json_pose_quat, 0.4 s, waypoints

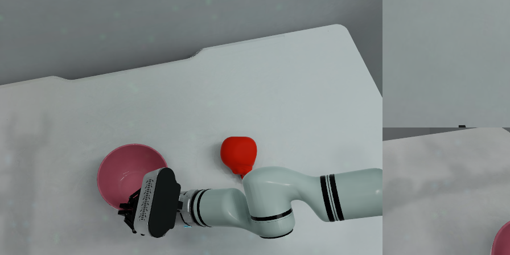R 311 97 86, 31 67 -68, 92 -39 4, 6. L 508 302 259, 96 -15 22, -19 -97 17, 62. Camera 116 13 811, 42 -10 -90, -24 -97 0
{"right": {"position": [0.311, 0.097, 0.086], "rotation": [0.206, -0.757, -0.515, -0.345], "gripper": 0.006}, "left": {"position": [0.508, 0.302, 0.259], "rotation": [0.130, 0.626, 0.006, 0.769], "gripper": 0.062}}

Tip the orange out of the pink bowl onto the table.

{"right": {"position": [0.308, 0.098, 0.076], "rotation": [0.183, -0.742, -0.550, -0.335], "gripper": 0.000}}
